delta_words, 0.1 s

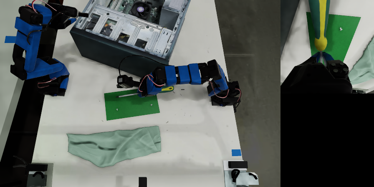R 22 627 217, -35 94 -4, 23 5 -97, 5. L -196 458 435, 39 67 63, -14 72 -68, 16. Camera 678, 3 94 34, 100 -4 0

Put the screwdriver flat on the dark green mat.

R left 1 down 6 near 4 tipright 1 close 5 L right 0 open 1
